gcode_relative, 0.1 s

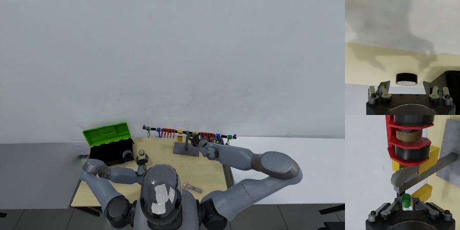R 520 -154 303, 74 38 -55, -63 10 -77, 18. L 511 266 24, 85 23 -47, -26 97 0, 68. Camera -111 -51 1242, 68 2 -74, 0 -100 -3

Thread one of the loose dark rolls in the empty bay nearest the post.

T1 G91 G1 X0.0 Y0.0 Z0.0 A0.0 B0.0 C0.0 S0.0
T2 G91 G1 X4.6 Y1.6 Z-2.3 A0.0 B0.0 C0.0 S69.2
